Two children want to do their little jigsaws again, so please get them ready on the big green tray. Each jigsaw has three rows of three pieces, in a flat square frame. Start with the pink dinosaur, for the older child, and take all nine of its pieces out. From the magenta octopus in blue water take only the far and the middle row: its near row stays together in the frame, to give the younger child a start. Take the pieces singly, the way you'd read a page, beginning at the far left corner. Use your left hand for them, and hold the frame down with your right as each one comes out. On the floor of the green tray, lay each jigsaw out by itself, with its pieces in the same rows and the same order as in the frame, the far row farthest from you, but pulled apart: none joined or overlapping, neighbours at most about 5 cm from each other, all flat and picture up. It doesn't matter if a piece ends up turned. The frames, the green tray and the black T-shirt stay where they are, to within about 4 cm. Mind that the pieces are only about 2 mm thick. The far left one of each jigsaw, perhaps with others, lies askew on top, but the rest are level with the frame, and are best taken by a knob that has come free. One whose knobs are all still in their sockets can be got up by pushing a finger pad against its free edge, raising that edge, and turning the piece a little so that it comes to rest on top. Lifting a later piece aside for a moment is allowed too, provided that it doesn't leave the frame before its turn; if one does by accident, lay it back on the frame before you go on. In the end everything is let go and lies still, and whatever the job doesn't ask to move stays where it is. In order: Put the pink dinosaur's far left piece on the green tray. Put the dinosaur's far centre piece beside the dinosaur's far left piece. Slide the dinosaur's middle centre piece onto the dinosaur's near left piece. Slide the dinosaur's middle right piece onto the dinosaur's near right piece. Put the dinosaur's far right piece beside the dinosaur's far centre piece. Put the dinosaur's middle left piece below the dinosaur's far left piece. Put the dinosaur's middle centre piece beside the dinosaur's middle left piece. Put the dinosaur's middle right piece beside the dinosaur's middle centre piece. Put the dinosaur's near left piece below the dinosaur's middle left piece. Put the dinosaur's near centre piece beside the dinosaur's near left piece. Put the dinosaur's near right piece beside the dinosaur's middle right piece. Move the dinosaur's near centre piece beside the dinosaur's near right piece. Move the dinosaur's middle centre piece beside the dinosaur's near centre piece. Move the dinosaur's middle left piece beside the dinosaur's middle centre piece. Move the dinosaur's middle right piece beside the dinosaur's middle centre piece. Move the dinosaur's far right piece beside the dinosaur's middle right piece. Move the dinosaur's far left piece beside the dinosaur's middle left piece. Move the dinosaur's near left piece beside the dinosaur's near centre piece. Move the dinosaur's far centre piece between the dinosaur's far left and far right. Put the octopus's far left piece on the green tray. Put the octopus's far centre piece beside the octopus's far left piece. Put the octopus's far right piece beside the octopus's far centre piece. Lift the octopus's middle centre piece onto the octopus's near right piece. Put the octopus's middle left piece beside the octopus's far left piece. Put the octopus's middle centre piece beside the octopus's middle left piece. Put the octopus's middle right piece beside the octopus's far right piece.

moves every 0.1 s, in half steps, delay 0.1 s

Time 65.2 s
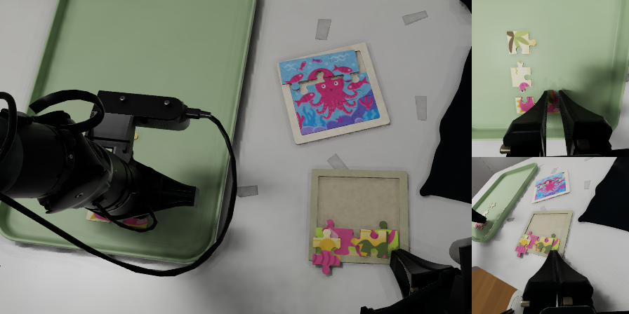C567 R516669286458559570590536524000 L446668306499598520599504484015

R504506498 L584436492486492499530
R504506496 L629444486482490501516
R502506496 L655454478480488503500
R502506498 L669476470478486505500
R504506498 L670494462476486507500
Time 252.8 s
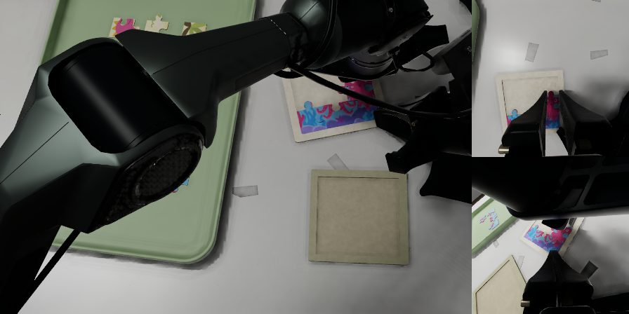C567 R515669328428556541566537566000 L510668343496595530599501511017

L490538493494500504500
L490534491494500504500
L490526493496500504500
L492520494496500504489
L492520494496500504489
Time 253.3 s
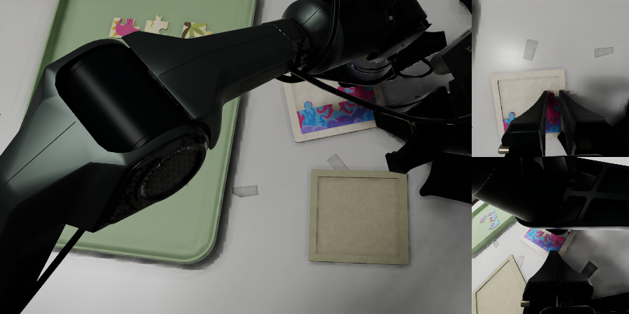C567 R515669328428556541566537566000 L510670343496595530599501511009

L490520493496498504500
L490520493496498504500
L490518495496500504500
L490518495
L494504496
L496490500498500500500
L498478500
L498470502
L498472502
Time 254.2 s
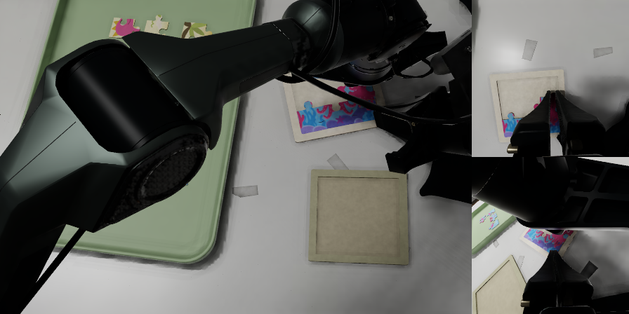C567 R515669328428556541566537566000 L509670343496595530599501511007

L500472504
L502472506
L504472506
L504472506
L504472506
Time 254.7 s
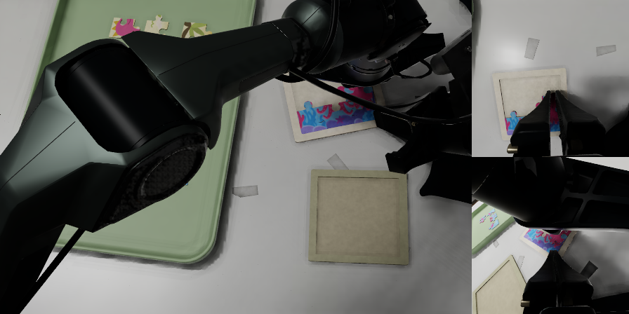C567 R515669328428556541566537566000 L509670342494596528599503511007

L506474508
L506478510
L504486506
L502494504
hold
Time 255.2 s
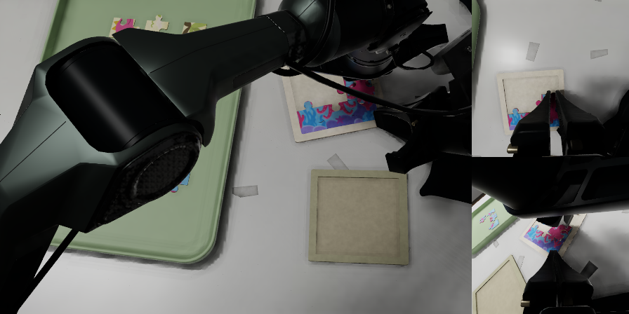C567 R515669328428556541566537566000 L509667343496596529599501512007

hold
hold
L484490491
L467478484
L430472465500504502500
L406470453502506500500
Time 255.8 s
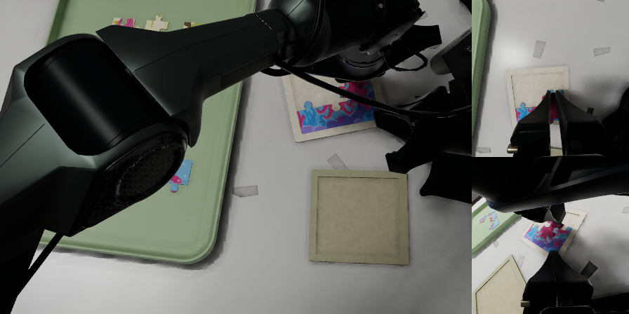C567 R515669328428556541566537566000 L504663340495596528599502511007

L373478440502508500500
L357484433502508500500
L346494428502508500500
L344502424504510498500
L346514424504510498500
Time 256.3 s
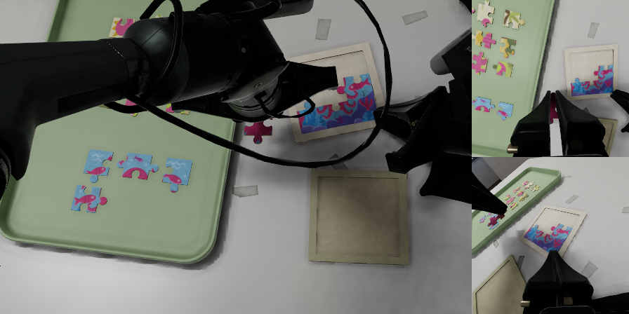C567 R515669328428556541566537566000 L473658325496596528600502508007

L348522423502510498500
L366534431502510498500
L381544436502512498500
L420546454502510498500
L452546468500510498500
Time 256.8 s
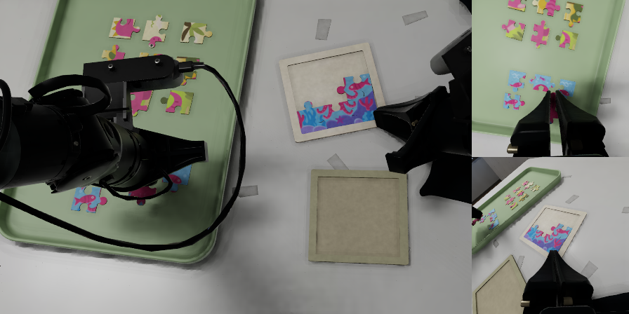C567 R515669328428556541566537566000 L444664312497596529600502503007

L481536483500506496500
L491536486
L497528484
L499520482
L497516482
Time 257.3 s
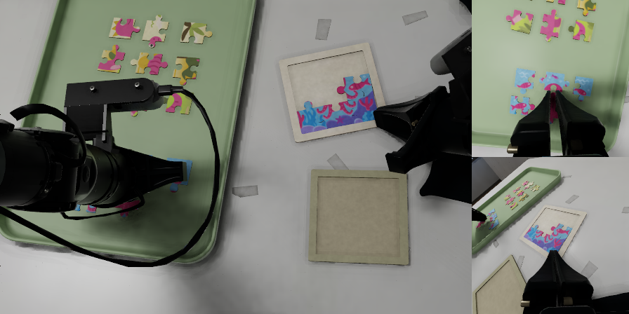C567 R515669328428556541566537566000 L442668312500595533600500500007

L497514480494500500500
L497514480494500500500
L497514480494500500500
L497512486
L498508492
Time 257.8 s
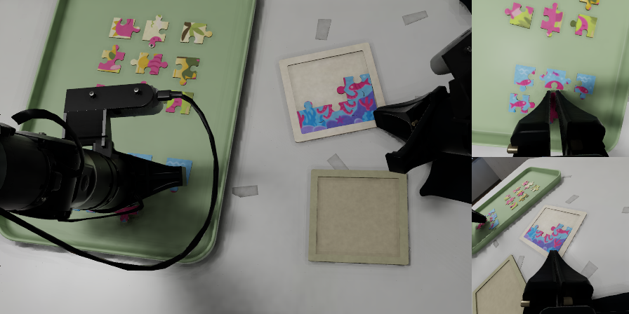C567 R515669328428556541566537566000 L442669310500595531600500501007

L500504496
hold
hold
hold
L498500500500502502509
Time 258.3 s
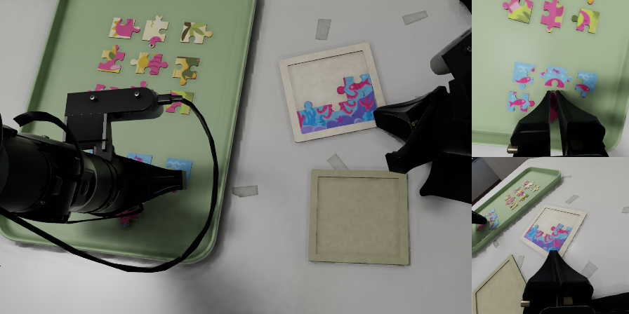C567 R515669328428556541566537566000 L442670310500595530600500501007

L500500500500502502509
L500500500500502500505
hold
hold
hold
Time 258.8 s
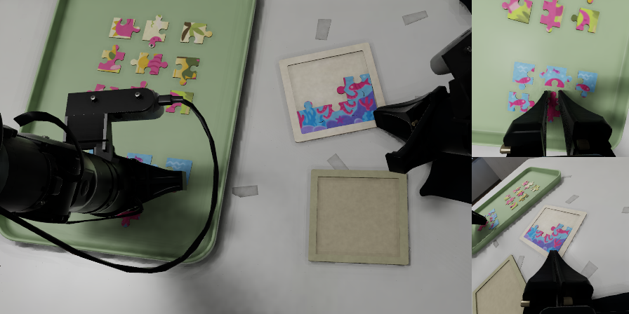C567 R515669328428556541566537566000 L442670310500595530600500500015

L506482504500514500500
L508474506502522502500
L514466509500528500500
L527464523502532498500
L544462534504540496500
L566452547504556496500
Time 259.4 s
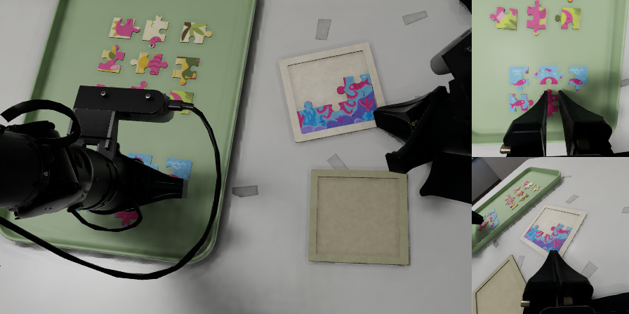C567 R515669328428556541566537566000 L445666310506596529598500481015

L560458539504550498500
L595460555504564498500
L628462572506578496500
L654472582502590498500
L662482582498594500500
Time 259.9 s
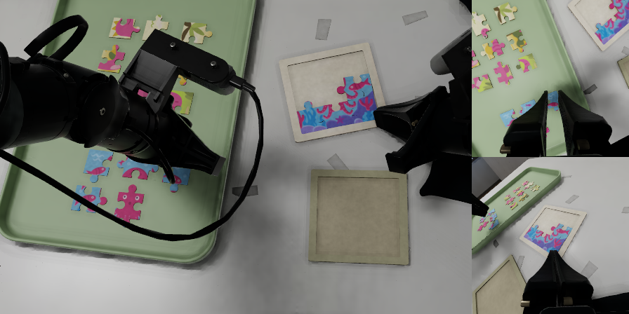C567 R515669328428556541566537566000 L464660324519595524578500437015

L664496576494594502500
L664502570494596502500
L645510555494584500500
L624516540494574500500
L589518520496550498500
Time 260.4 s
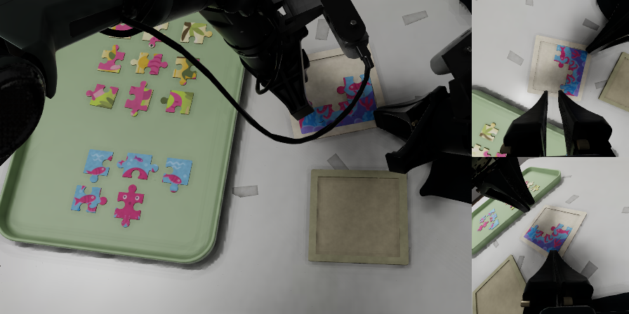C567 R515669328428556541566537566000 L495663341528596506527499404015

L564518507500532494500
L540512496506516492500
L530506493507508490500
L522498497507502490500
L516494499506500492500
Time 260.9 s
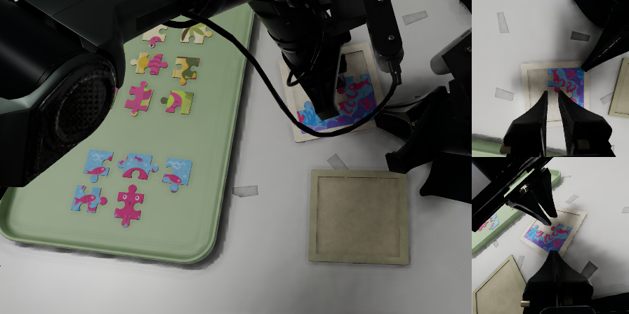C567 R515669328428556541566537566000 L502669341530595503513499401015

L512488501504500494500
L512484503
L510484503
L510484503
L510484503
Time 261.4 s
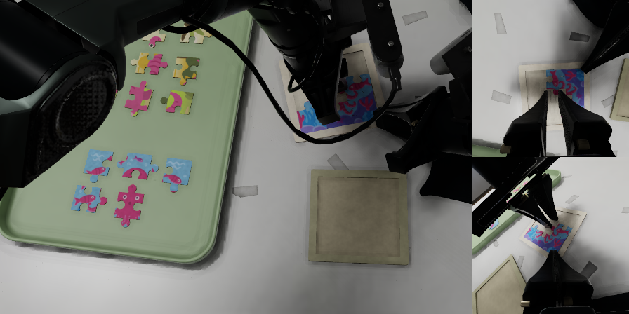C567 R515669328428556541566537566000 L503669340532595503513499401015

L508486504
L506492502
L504496502
L502498502
hold
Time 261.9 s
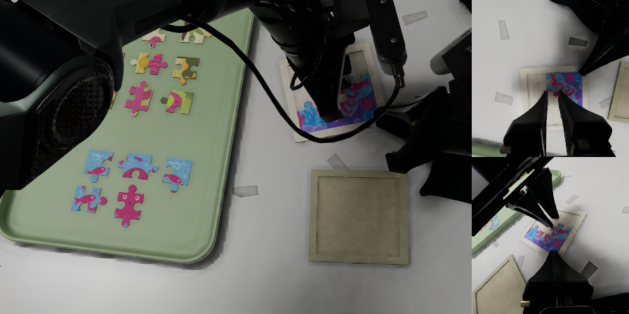C567 R515669328428556541566537566000 L504668341533594504513500401015

hold
L500502498
L498508494
L498512492
L495516488
L496518490
L496520492
L494526490496500504500
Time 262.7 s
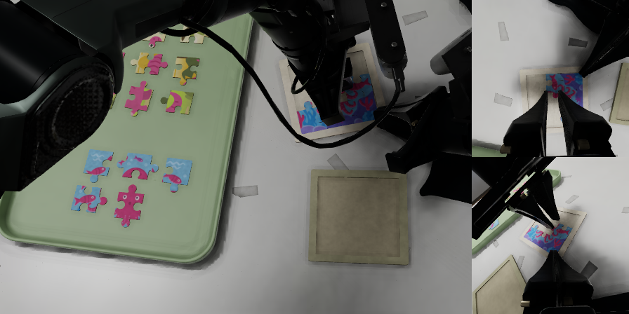C567 R515669328428556541566537566000 L504668341534594505513501401015

L491534486494500506500
L489532487494500506500
L489528489494500504500
L490522491496500504491
L490522491496500504491
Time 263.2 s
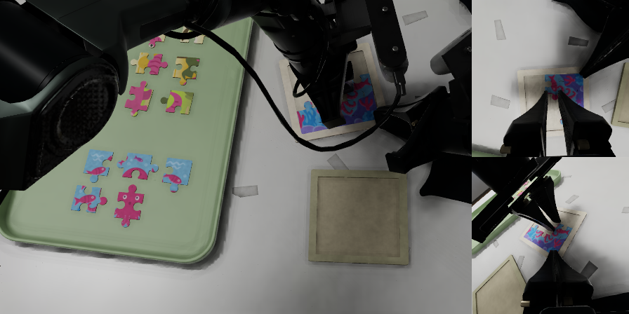C567 R515669328428556541566537566000 L505670340534594505513501401009

L490522491494500504500
L490520491494500504500
L492516492
L492516492
L494500496498500502500
L498488500
L498478500
L498468502
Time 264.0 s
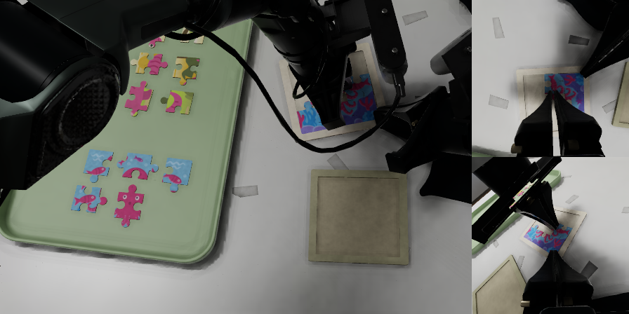C567 R515669328428556541566537566000 L504670340533594504513500401003

L500470502
L502472504
L506472508506500496500
L506472510506500496500
L506472510506500496500
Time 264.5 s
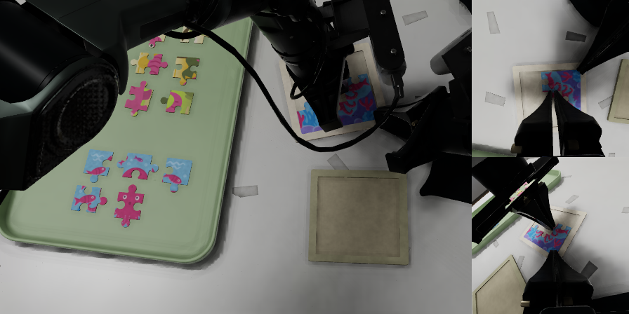C567 R515669328428556541566537566000 L503670339531595503513498401003

L504476508
L504480508
L504488506
L502494504
L502496504
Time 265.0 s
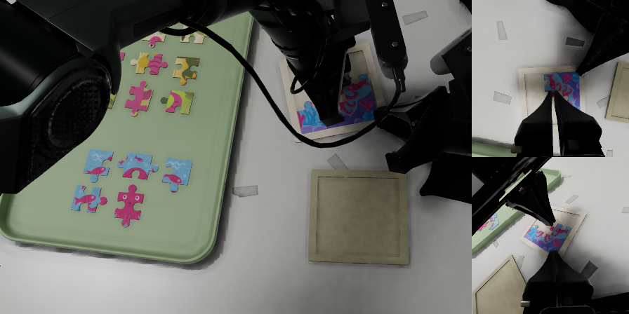C567 R515669328428556541566537566000 L504667339533594504513500401003

L502496502
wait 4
L501498512500502500517
L499498524500504498517
L499504516498502500507
L494516498
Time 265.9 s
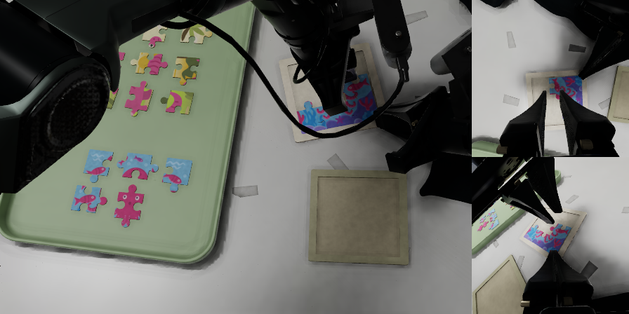C567 R515669328428556541566537566000 L505664343535594506511503401019

L493522486494500502500
L495522482
L495520482
L495518484
L497516486
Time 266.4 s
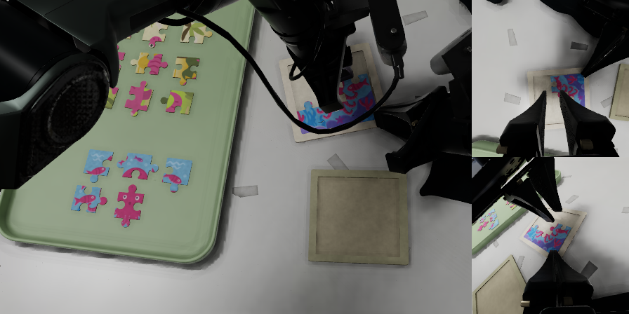C567 R515669328428556541566537566000 L504665342534594505511501401019

L497516486
L497516486
L497514488
L500510492
L500508496
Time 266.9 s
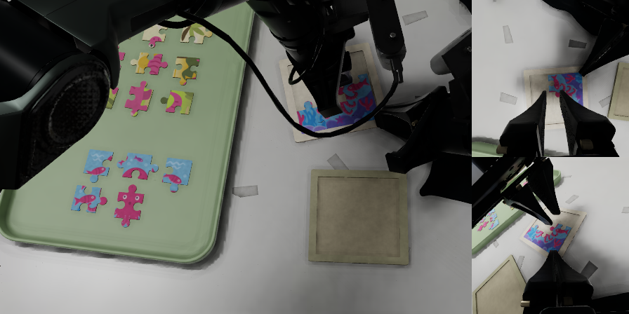C567 R515669328428556541566537566000 L504667341534594504511500401019

L500506498
hold
hold
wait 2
L498504498
L496510492
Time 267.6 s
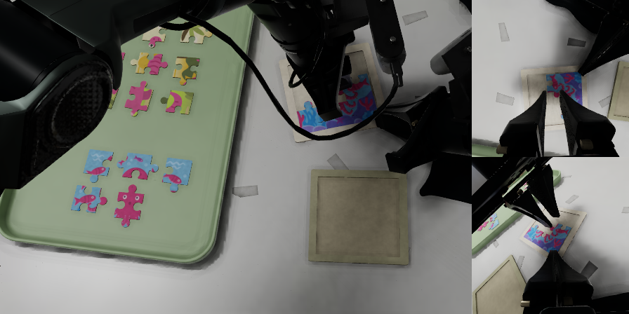C567 R515669328428556541566537566000 L504667340533594503511499401019

L496512492
L498510494
L500510500
L502512502
L500516502
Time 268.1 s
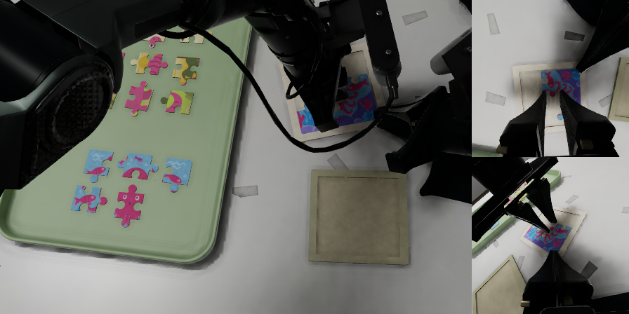C567 R515669328428556541566537566000 L503670339533594503511499401019

L498520498498500502500
L498516498
L496514498
L496514498498500502487
L496514496498500502487
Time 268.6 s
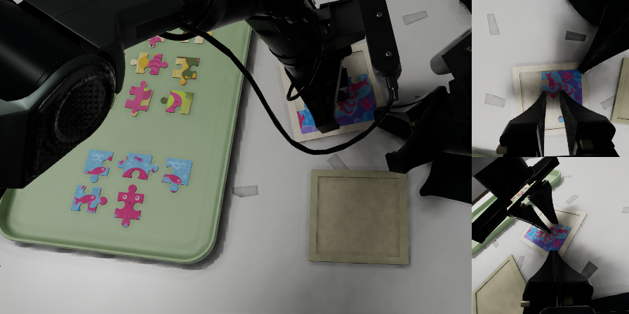C567 R515669328428556541566537566000 L503671339534594503511499401010

L496514496
L496514496
L496514496
L496512496
L498500500
L502486502502500500500
L500478502
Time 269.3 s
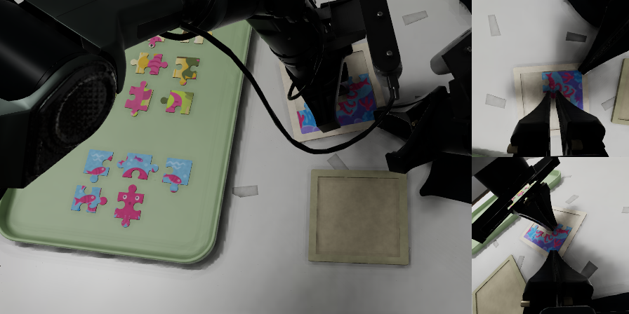C567 R515669328428556541566537566000 L504671339534594503511499401007

L500468504
L500470502
L500470504
L502472504
L502472504
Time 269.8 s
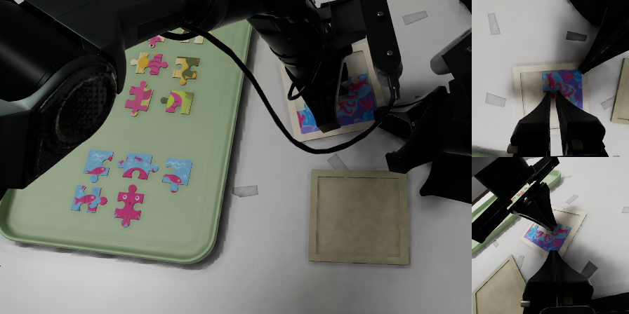C567 R515669328428556541566537566000 L503671339533594503512499401007

L502470504
L502472504
L502474504
L504482504
L502490504
L502494504
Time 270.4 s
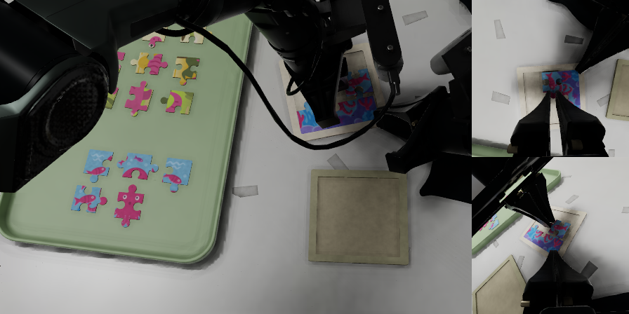C567 R515669328428556541566537566000 L503668339533594504511500401007

L502496504
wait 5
L488488495500502500500
L475478485498506502500
L442472463498510504500
L413472446496514506500
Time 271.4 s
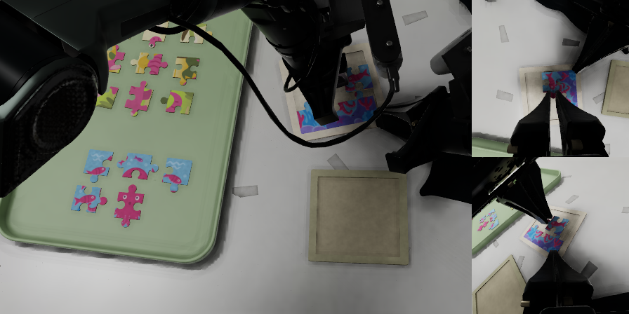C567 R515669328428556541566537566000 L501663337534594504509501400007

L384480430496516506500
L372484422496518504500
R500494500 L366494417496518502500
R500488500 L364502417496516502500
R506472500500500500514 L366514417498516502500
